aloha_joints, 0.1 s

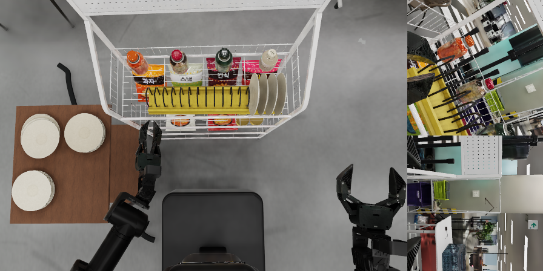R joints 85 -25 -43 -152 -48 -15 -10, 319 -410 365, 100 -10 -1, -10 -100 0, 94. L joints 26 32 -20 -120 2 15 26, 454 212 104, 98 -3 -21, -11 -91 -39, 14. Camera 313 -10 1097, 10 3 -99, -1 -100 -4
[0.455, 0.552, -0.346, -2.095, 0.029, 0.265, 0.448, 0.15, 1.481, -0.444, -0.752, -2.645, -0.830, -0.262, -0.183, 1.00]

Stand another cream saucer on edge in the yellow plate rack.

[0.682, 0.611, -0.130, -2.138, -0.167, 0.281, 0.354, 0.16, 1.481, -0.444, -0.752, -2.645, -0.830, -0.262, -0.183, 1.00]
